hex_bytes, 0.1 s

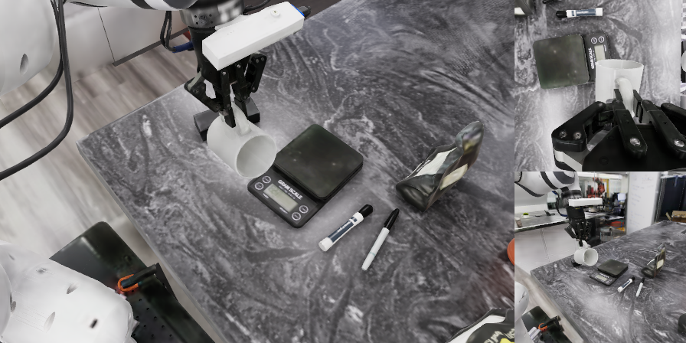R -34 599 526, 15 96 -24, -81 -2 -59, 18. Camera 779, 0 82 57, 100 0 0

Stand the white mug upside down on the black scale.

8127678017EA76D8AEFFB
